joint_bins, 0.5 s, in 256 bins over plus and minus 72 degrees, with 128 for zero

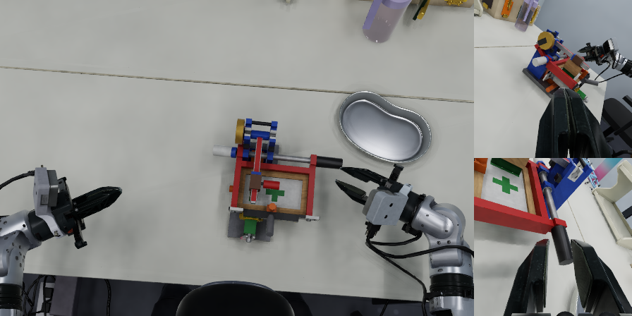R joints -16 -58 9 15 25 -32 55, 293 -164 102, 46 84 -27, 80 -26 55, 20. L joints 6 67 9 5 -76 21 -71, 239 201 141, 46 -89 -2, -76 -41 51, 0. Camera 68 2 925, 29 1 -96, 5 -100 0

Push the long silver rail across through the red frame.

117 137 129 152 128 120 136 22 128 128 128 128 128 128 128 0
